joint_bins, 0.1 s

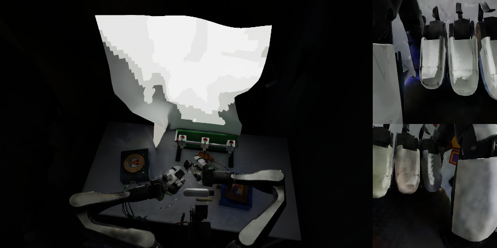R joints -20 -81 50 -36 -66 167, 456 -29 131, 99 -10 -9, 10 5 99, 0, tips 44 85 65, 46 59 70, 26 76 7, 41 75 -7, 54 72 -21. L joints 23 -46 26 -148 -48 26, 375 66 192, 100 -6 -8, -8 -7 -99, 0, tips 46 -83 63, 44 -57 65, 25 -71 7, 30 -78 -17, 50 -69 -22. Camera -93 22 1288, 56 0 -83, -2 -100 -2

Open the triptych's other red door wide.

126 134 126 127 132 126 0 128 128 128 128 128 128 128 128 128 128 128 128 128 128 128 128 128 128 128 128 128 0 128 128 128 128 128 128 128 128 128 128 128 128 128 128 128
